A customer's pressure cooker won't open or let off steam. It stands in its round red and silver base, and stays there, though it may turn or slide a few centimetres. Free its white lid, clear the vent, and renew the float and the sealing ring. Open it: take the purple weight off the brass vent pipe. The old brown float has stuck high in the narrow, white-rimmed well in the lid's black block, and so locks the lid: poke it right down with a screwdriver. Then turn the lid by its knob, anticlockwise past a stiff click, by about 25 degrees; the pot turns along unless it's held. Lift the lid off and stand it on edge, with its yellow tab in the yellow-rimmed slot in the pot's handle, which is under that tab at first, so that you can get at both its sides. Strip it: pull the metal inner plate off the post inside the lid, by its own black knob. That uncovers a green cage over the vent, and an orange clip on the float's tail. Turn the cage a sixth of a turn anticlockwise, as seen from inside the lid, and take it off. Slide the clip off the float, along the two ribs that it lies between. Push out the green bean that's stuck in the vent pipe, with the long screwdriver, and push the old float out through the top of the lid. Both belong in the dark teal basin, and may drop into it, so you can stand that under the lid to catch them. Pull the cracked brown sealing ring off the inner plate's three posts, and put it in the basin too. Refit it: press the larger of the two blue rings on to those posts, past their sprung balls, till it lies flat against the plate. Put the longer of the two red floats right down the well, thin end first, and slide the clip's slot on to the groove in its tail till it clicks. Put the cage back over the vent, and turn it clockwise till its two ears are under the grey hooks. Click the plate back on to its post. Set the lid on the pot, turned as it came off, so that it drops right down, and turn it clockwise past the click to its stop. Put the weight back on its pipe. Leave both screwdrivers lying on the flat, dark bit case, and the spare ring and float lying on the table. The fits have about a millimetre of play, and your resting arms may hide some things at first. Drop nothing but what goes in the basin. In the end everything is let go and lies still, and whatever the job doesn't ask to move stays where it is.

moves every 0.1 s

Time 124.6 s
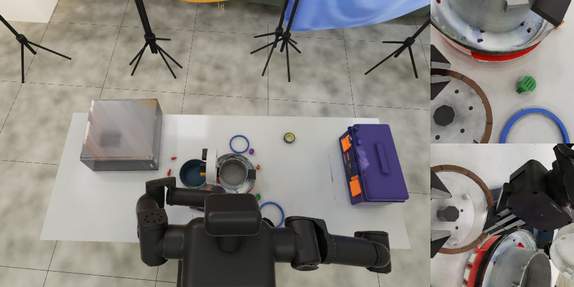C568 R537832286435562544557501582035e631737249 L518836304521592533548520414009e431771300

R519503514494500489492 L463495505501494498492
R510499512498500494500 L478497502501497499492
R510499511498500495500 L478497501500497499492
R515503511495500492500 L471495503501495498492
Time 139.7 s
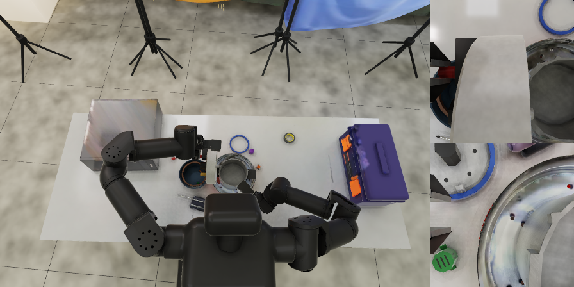C568 R540842307485598511569502573030e616756278 L472804359505600501494501400014e408716321

R521499522507497509500 L506501500
R521500525508496512500 L507500500
R519501516506497507500 L506500500
R517502515506497508500 L506500500
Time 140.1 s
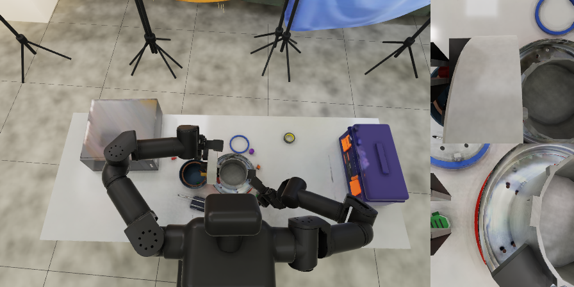C568 R547841318468592522564503577033e626745272 L474804359505600501494501400014e410716322

R515501522508496513500 L507501500
R523503525509497512500 L505501500
R519504523509497513500
R518505523509496514500
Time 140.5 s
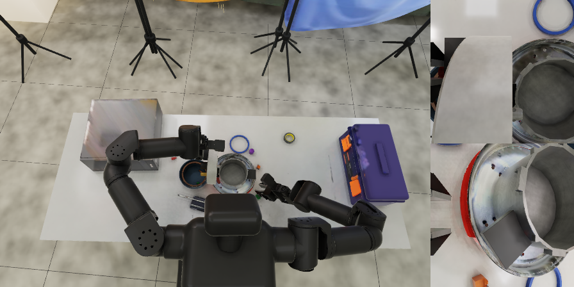C568 R552841329447579532557505582033e629740268 L476804359505600501494501400014e411717323

R519506524509496513500
R519508528509497513500
R516509531510497514500
R516510532509497512500
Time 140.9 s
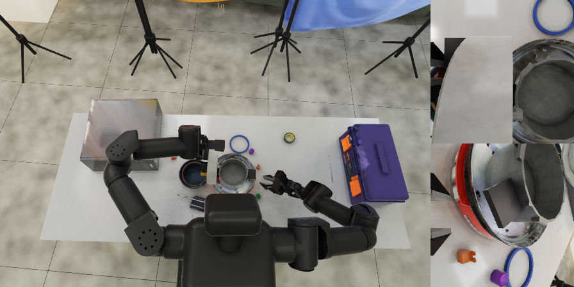C568 R558842340430560539551504586033e626746268 L476804359506600501494501400014e411717323

R515510529507498510500
R512508526507499508500e478531504
R508506515504500504500e486519500
R506505511502501503500
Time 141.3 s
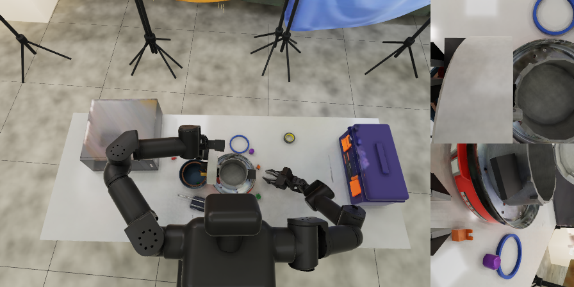C568 R562845348424550541549502587033e618757271 L476804359506600501495501400014e411717323

R506503512503499504500
R505504514504499504500
R505503513503500503500
R504502510502500503500
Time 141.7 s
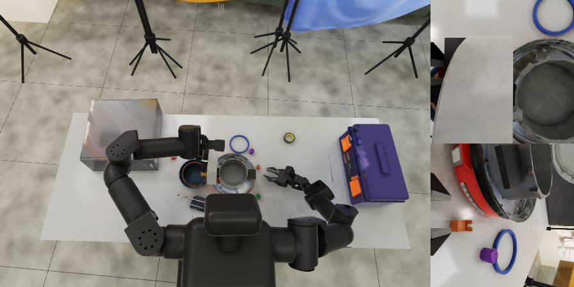C568 R564846352420544541547501588033e612762273 L476804359506600501495501400014e411717323

R504501509502500503500
R504502509
R504502509502500502500
R504500509502500503500
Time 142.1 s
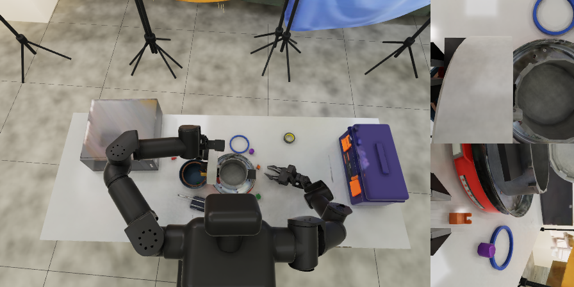C568 R565847354418540542546501589033e607766276 L476804359506600501495501400014e411717323

R502501506
R502500504
R501500502
hold
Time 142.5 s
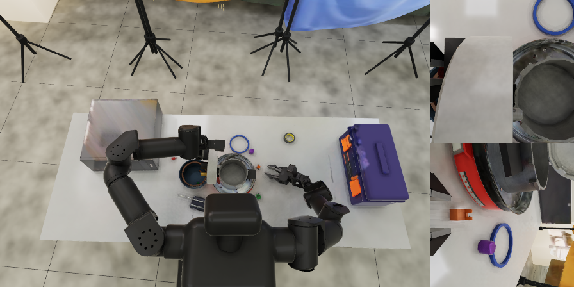C568 R565847355418539542546501589033e604768278 L476804359506600501495501400014e411717323

hold
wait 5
R488505506501499500494 L500500500500500500514
R475509512501499500494 L500500500500500500511
R473509512 L500500500500500500508
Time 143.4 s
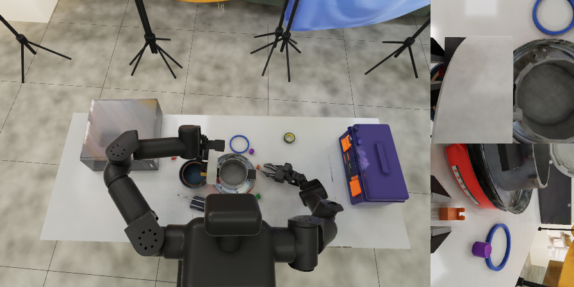C568 R559849359418538542546500589028e600770280 L476804359506600501494501400023e410717322

R481509509
R491507504499499499472 L487503493
R496502501499499499472 L474506486501501500500
R501501500500500499484 L478506489
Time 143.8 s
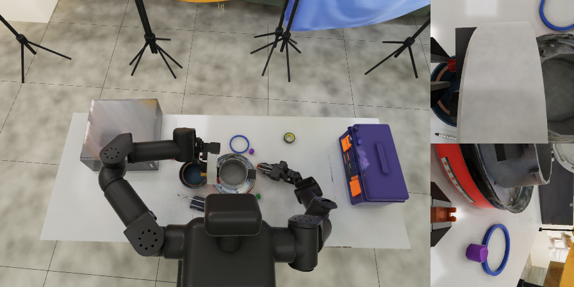C568 R555850361418539542545500589017e595771283 L471805357506600501494502400023e406717320

R501501498500500500483 L489508481501502501500
R501502498500500500483 L494511473502503501500
R499501498 L493514467500503501500
L494515466500503500500
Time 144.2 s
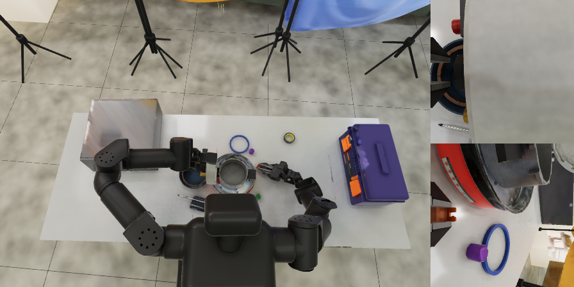C568 R555850361418538542545499589017e595771283 L467810347506600504490504401023e401719316

R500501498 L494515466501503500500
R502502498 L494515466501503501500
R502502499 L496515467500504502500
L498517466499504502500
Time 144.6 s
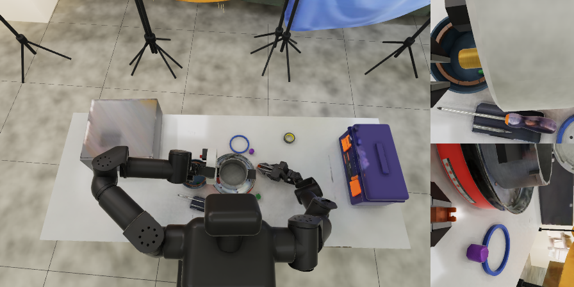C568 R556850361418538542545499589017e595771283 L465816334504600505486506401023e398724312

L498517468498504502500
L500518468498504502500
L502520469498504503500
L505520469497504503500
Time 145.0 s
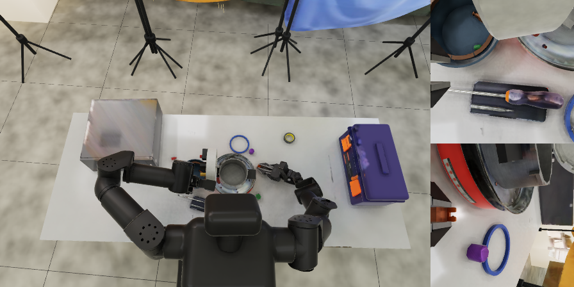C568 R556850361418538542545499589017e595771283 L465824322501600503481503402023e399730312

L508521471498504501500
L510522473498503500500
L510521475498503501500
L506514485
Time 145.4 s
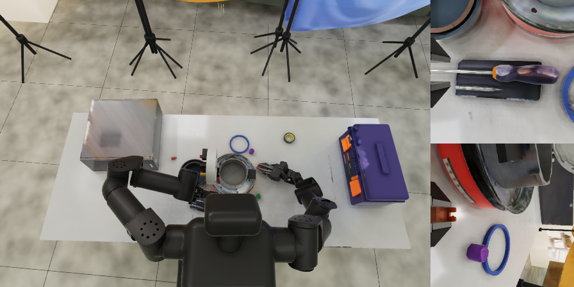C568 R556850361418538542545499589017e595771283 L468832312500600501477501403023e403738312

L506511488
L505511490e508505504
L506511488499501500500e509503506
L503508494
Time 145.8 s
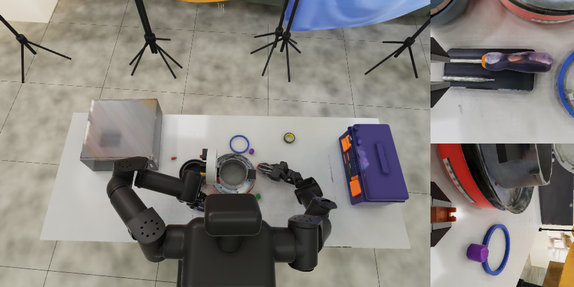C568 R556850361418538542545499589017e595771283 L470836308500600501476501403023e407741313

L502507495
L502506494500501500500
L502505495
L502505495e506499505
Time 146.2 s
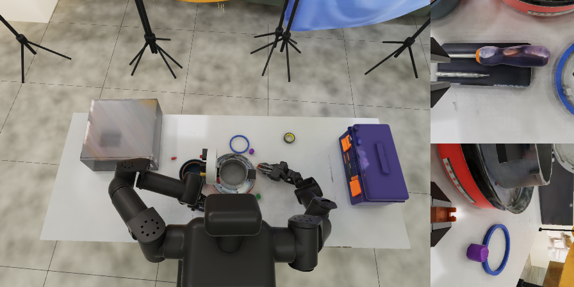C568 R556850361418538542545499589017e595771283 L471838306500600501475501403023e408743312

L502505495e507498507
L501505498500501500500
L501503499
hold
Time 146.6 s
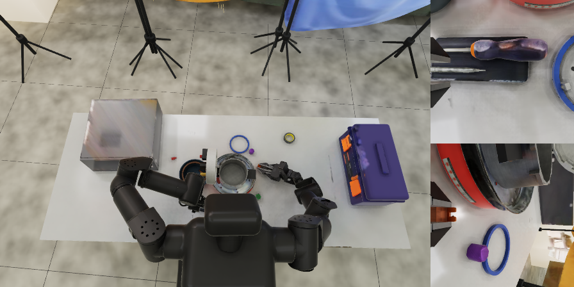C568 R556850361418538542545499589017e595771283 L472839304501600500475500403023e409743314

hold
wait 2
L499509502500501501492
L499516503500501501492
L498517501500501500495
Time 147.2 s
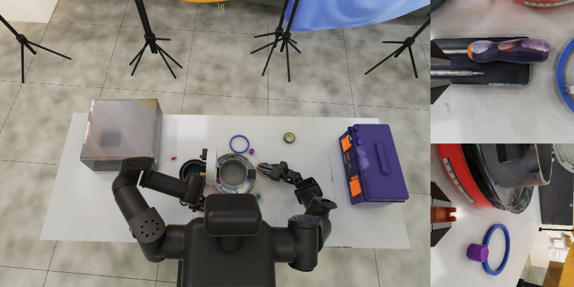C568 R556850361418538542545499589017e595771283 L472843305500600501474501404017e411743315

L499514500
L498510499
L499508499
L500507499e506499505
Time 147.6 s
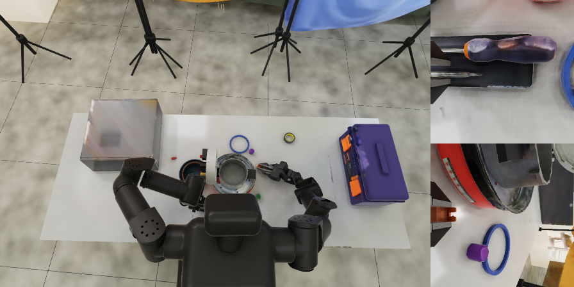C568 R556850361418538542545499589017e595771283 L471847305500600500473501404016e412744315

L500507498e506499505
L499507501
L499507500
L500506500
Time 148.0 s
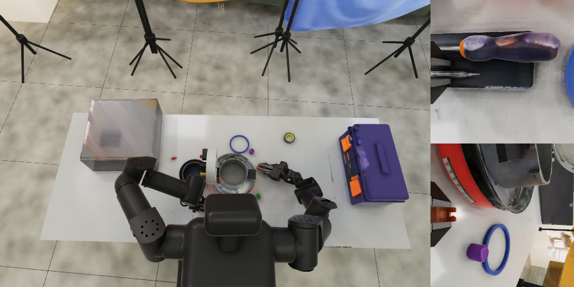C568 R556850361418538542545499589017e595771283 L471850305500600501473501404016e413744316

L500504498500500500483
L500502499500500500483
L500500499500500500492
L500500499500500500492
L500500499499500500492
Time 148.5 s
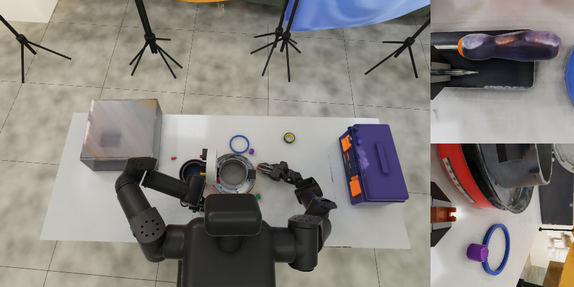C568 R556850361418538542545499589017e595771283 L471851305500600500473501404008e413745316

hold
hold
hold
hold
R498480500500499500490 L498480506
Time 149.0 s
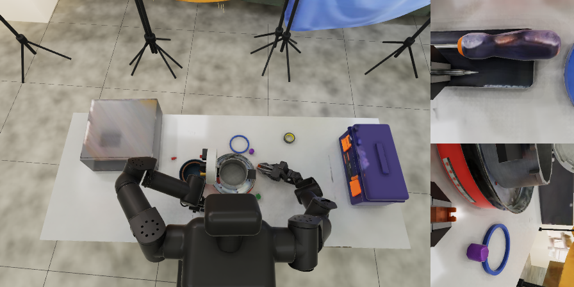C568 R556850361418539542546500589017e597770283 L471849305500600499473499404008e413743316

R498477499 L498480506
R497461497502496500490 L498470512
R490451497501493501490 L492462520501499500492
R489441500503491501490 L491455534
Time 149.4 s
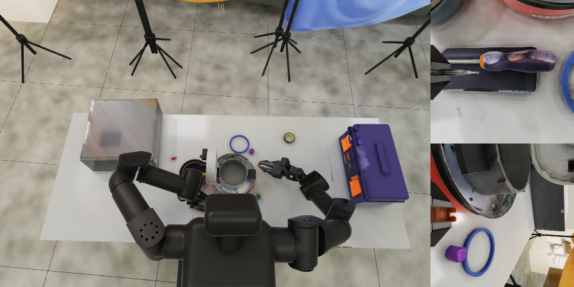C568 R554835360416540537540499592017e613760278 L469837311500600499474499403008e409734317

R482445501503492501490 L488456538502498500492
R476450499502492501490 L488457538501497499492
R465458497500492502490 L486461540501496499492
R458463497499493502490 L485462543502495499492
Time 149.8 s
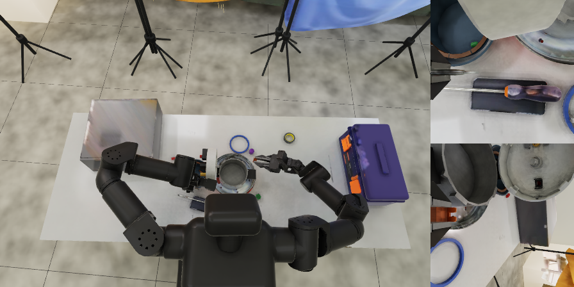C568 R546820360413540529532499595017e620751278 L465822323501600499477499403008e403719317

R458471496499494503490 L486470538502494500492
R463476497499494503490e495503505 L487476534502494500492
R465481497498495502490e493506506 L488479531502495499492
R477485500500497502490 L492487520502497499492
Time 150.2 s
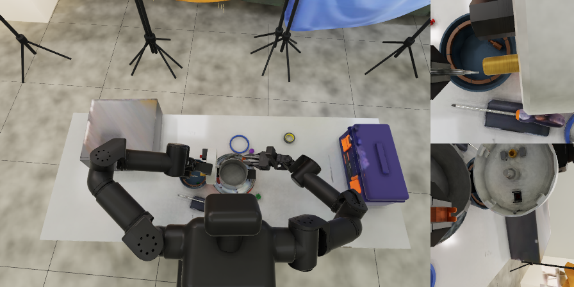C568 R530811358410539520523503597017e618752281 L460811338502600501485501401008e399710315

R477488500501496502490 L494490521501496500492
R469489500501494501490 L494489526500496500492
R463487498502493502490 L493487532501496500492
R476490498502496502490 L496491521
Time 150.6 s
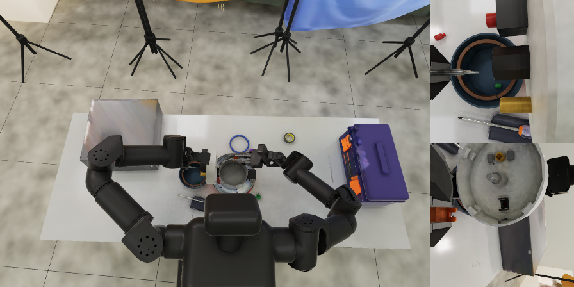C568 R519808358409538515517502599017e615754285 L458807348502600501490501400008e399707315

R481494499501496501490 L498495518500498500492e501502501
R481497499502495500490 L499497517500498499492e502504502
R480495500502495501490 L499498517
R485497500501496501490 L499498513500498500492
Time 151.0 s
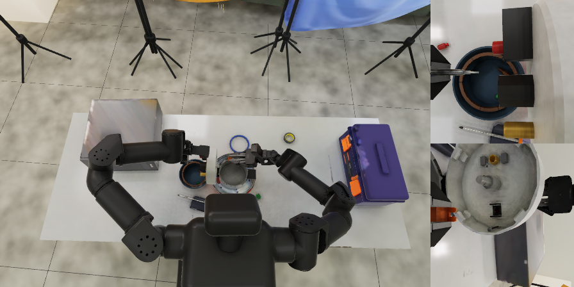C568 R513808358408538510511501599017e611756288 L457805354502600501493501400008e400707315

R488497500502497501490 L499498511
R490497500 L500498509
R491496500501498501490 L500499508
R491496500 L500499508
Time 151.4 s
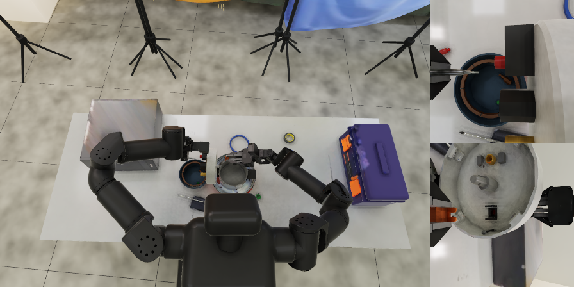C568 R509808358408538508508500600017e609757290 L457805358502600500494501400008e401707316

R491497500501498501490 L500499507500499500492
R491498499501497501490 L499498507
R494497500 L500499505
R496496501 L500499503
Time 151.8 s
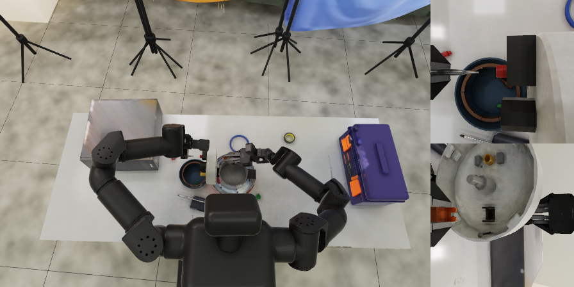C568 R507808358408538506506499600017e608757291 L457805360502600500495500400008e402707317

R498496500
R498496500
R498497500
R498497500
R498497500
R499497500
R499497500
R498496500
R498496500
R498497500
R498497500
R498497499
R499497499
R499497499
R498496500
R498496500
R498497499
R499497500
R499497500
R498496499
R498496499
R499497500
R499497500
R499497500
R499497500 L510500500
R499497500 L517499500
R499497500 L516500498499499500492
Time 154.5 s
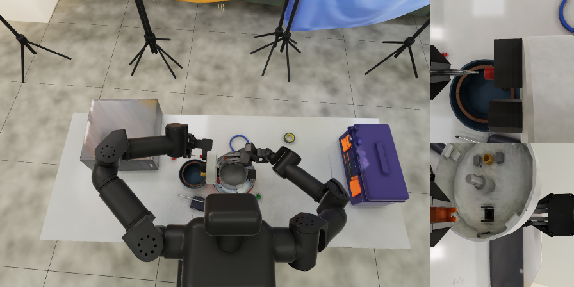C568 R507808358408538506506499600017e608757291 L461804360502600501495501400008e405707319

R499498500 L511501498
R499498500 L511501499
L510501499
L509501499
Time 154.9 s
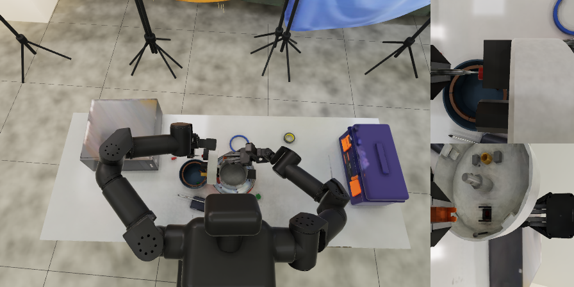C568 R507807358407537506505499600017e608757291 L465804360502600501496501400008e408708321

L507501498
L508501498
L509501498
L508502498
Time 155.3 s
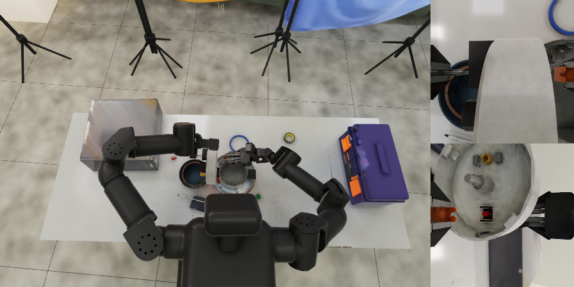C568 R506807358407537506505499600017e608757291 L468804360502600500496501400008e409708322

L505502498
L502501498
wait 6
L498501500
L497501500
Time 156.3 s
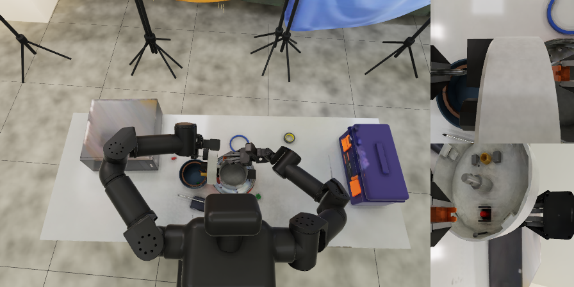C568 R506807358407537505505499600017e608757291 L469804360502600500496500400008e410708322

L494500500
L491500500
L481501496
L473503491501501500492
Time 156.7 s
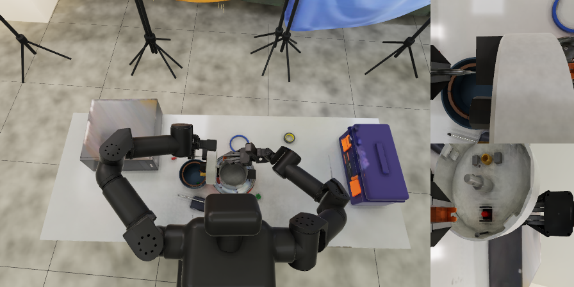C568 R506807358407537505505499600017e608757291 L464804359502600500495501400008e406708320

L478506479
L489508468501501500492
L495509464
L496512463500502500492
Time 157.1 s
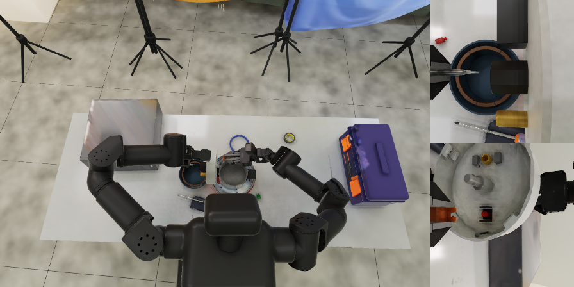C568 R506807358407537505505499600017e608757291 L459807348502600503494503400008e399710314

L498513464500503500492e487515488
L499514462500504500492e489517488
L501509477
L504511479500504500492
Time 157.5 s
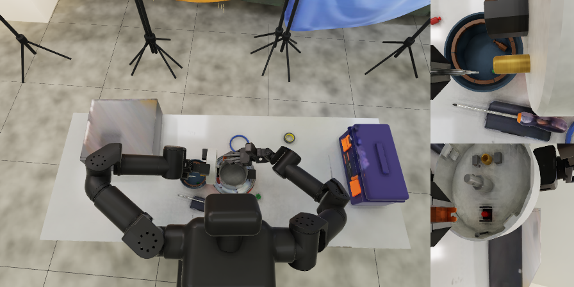C568 R506807358407537505505499600017e608757291 L458812336502600504489504401008e396715311

L505516476501506501492
L506521467499508501492
L504514478499505500492
L506516480499504500492
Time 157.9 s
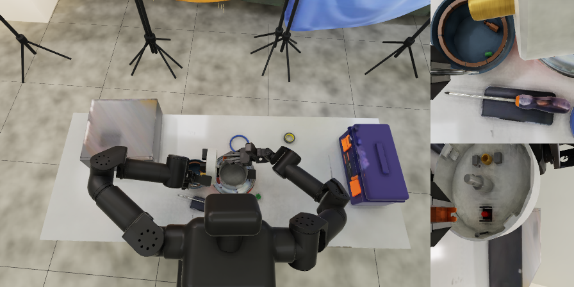C568 R506807358407537505505499600017e608757291 L460819327502600504482504402008e397719312

L509521478499504501492
L511525471498505501492
L507516481499503500492
L508516482498501500492
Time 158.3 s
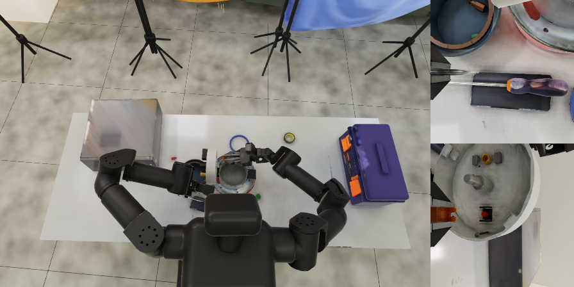C568 R506807358407537505505499600017e608757291 L463826319501600503477503403008e400727314

L511522480
L514527475498502500492
L509518483
L508518484498501501492
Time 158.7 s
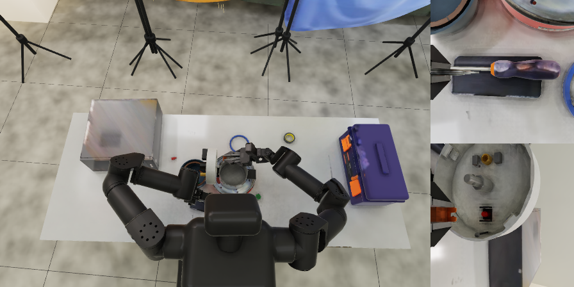C568 R506807358407537505505499600017e608757291 L468835312501600502475502403008e405735314

L509521485e515518504
L510522481e515517503
L506515488499501500492
L503514491
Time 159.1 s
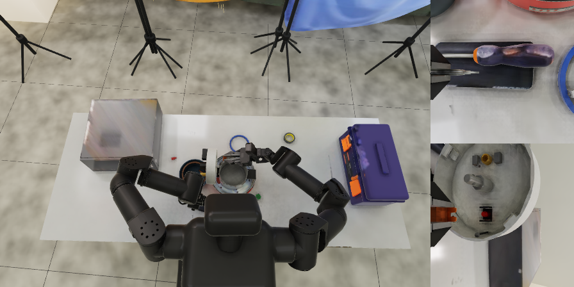C568 R506807358407537505505499600017e608757291 L471841306501600501475501403008e410741315

L502514494
L501514495
L501511496
L500509498
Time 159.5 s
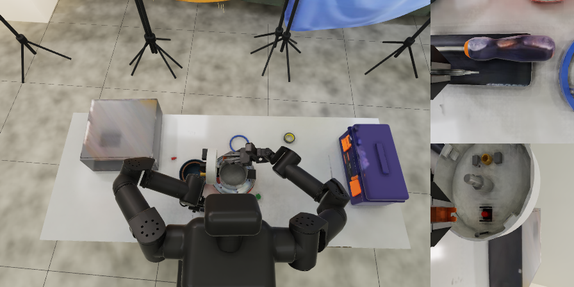C568 R506807358407537505505499600017e608757291 L471847305501600500475501403008e412744315

L500508499e505499504
L500507500e506498505
L498507501
L498507501
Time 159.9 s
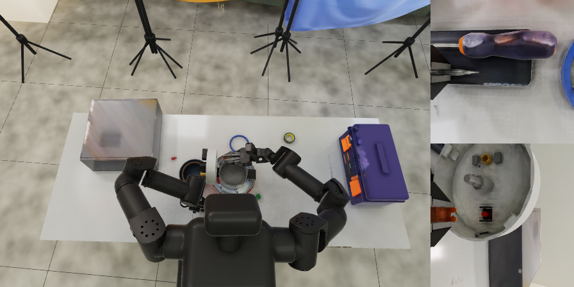C568 R506807358407537505505499600017e608757291 L472849304501600500475501403008e413744316

L499505501
L500503500499500500514
L500501499499501500508
L499501500500501501505
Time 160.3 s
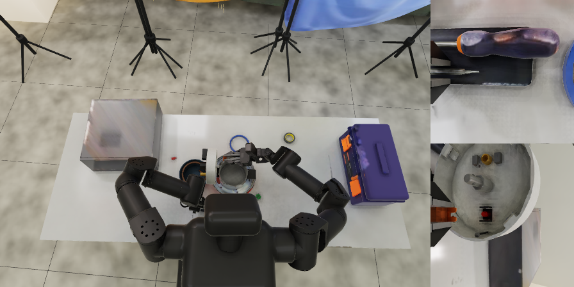C568 R506807358407537505505499600017e608757291 L472850304500600499474500403016e413744316

hold
hold
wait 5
L500480501499498498500
L499461501498497497500
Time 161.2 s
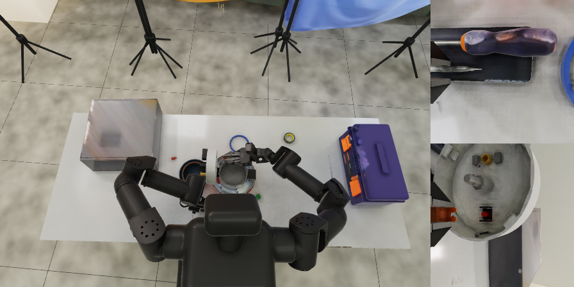C568 R506807358407537505505499600017e608757291 L471846303501600498475498403016e411742315

L500463507496493492538
L501474508494489488538
L497480510493487488526
L497481508492488488508
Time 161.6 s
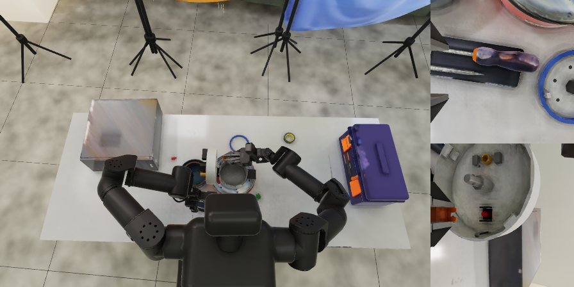C568 R506807358407537505505499600017e608757291 L472835305518598488489490401052e398733310

L497481509493488489500
L496482509492488489500
L497483510492487488500
L496484513492486489500
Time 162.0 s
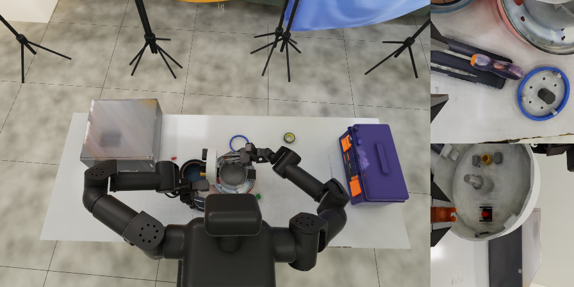C568 R506807358407537505505499600017e608757291 L471828308536591480504477403053e388728300

L497485512491487489500
L498486514491488489500
L497487514491487490500
L497488515491487490500
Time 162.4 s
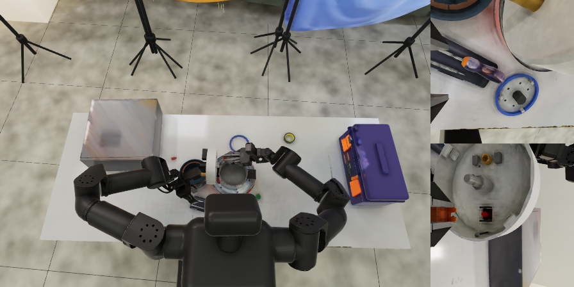C568 R506807358407537505505499600017e608757291 L471822313554580475516461409053e384726293

L497489514491487489500
L496490515490487490500
L496490514490488490500
L497489516491488490500
